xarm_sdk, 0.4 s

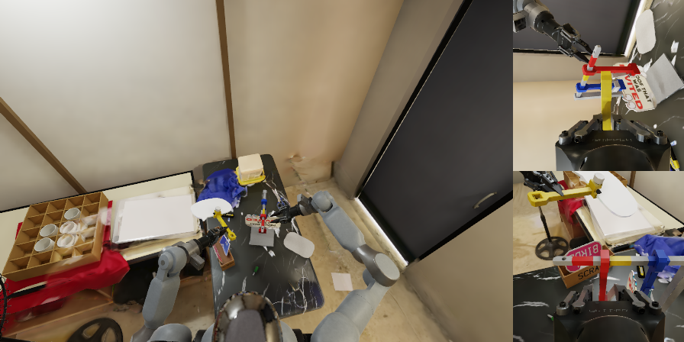R 564 -105 327, 6 77 -64, 100 -8 0, 33. L 480 121 381, 67 -62 -41, -30 28 -91, 14. Camera -47 -12 1398, 66 -1 -75, -1 -100 1
right.set_servo_cartesian([563.7, -104.9, 327.2, -179.9, -50.5, 85.4])
right.set_gripper_position(275)
left.set_servo_cartesian([480.1, 120.6, 380.8, -114.3, -0.2, -132.8])
left.set_gripper_position(117)

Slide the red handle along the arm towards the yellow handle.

right.set_servo_cartesian([565.7, -82.4, 307.9, -179.8, -50.5, 85.3])
right.set_gripper_position(264)
left.set_servo_cartesian([480.1, 120.7, 381.7, -114.1, -0.2, -133.0])
left.set_gripper_position(0)
